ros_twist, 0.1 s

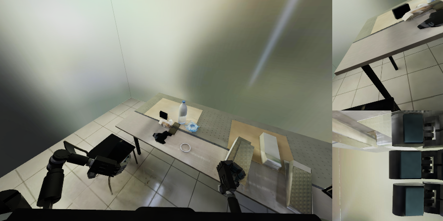R 363 -474 128, -4 -99 -14, -77 11 -63, 0, tips -113 -77 120, -79 -72 106, -56 -89 106, -34 -108 99. L 471 401 117, 90 27 -34, 28 -96 -2, 114, tips -111 42 144, -161 174 130, -136 197 129, -109 216 121. Base. Camera 38 0 904, 79 1 -61, 1 -100 1

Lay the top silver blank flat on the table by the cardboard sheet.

right_twist: {linear: {x: -0.232, y: -0.165, z: -0.002}, angular: {x: 0.00, y: -0.01, z: 0.34}}
right_gripper: {position: 0.000}
right_thumb: {thumb_x: 0.000, thumb_y: 0.000, thumb_z: 0.000}
right_index: {index_x: 0.000, index_y: 0.000, index_z: 0.000}
right_middle: {middle_x: 0.000, middle_y: 0.000, middle_z: 0.000}
right_ring: {ring_x: 0.000, ring_y: 0.000, ring_z: 0.000}
left_twist: {linear: {x: 0.000, y: 0.000, z: 0.000}, angular: {x: 0.00, y: 0.00, z: 0.00}}
left_gripper: {position: 0.114}
left_thumb: {thumb_x: 0.000, thumb_y: 0.000, thumb_z: 0.000}
left_index: {index_x: 0.000, index_y: 0.000, index_z: 0.000}
left_middle: {middle_x: 0.000, middle_y: 0.000, middle_z: 0.000}
left_ring: {ring_x: 0.000, ring_y: 0.000, ring_z: 0.000}
cmd_vel: {linear: {x: 0.000, y: 0.000}, angular: {z: 0.00}}
